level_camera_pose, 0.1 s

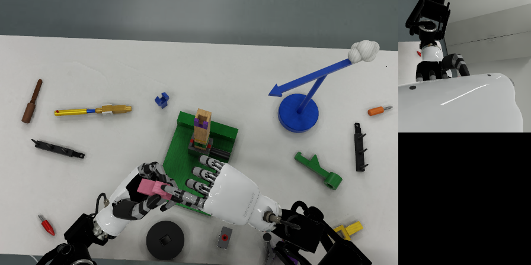R -51 666 105, -97 23 -6, -24 -95 18, 35, tips -42 127 185, -42 179 195, -48 131 147, -67 136 137, -87 143 129. L -63 666 111, 51 -86 -7, 34 12 93, 19, tips 18 113 196, 17 169 199, 28 130 154, 49 134 148, 71 139 144. Camera 956, 0 96 30, 100 0 0
R487667276403523494476405518035t500500500i500500500m500500500r500500500l500500500 L484666278551414493534512593019t500500500i500500500m500500500r500500500l500500500

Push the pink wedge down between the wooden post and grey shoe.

R487667276403523494477405518037 L484666278551414493534512593000
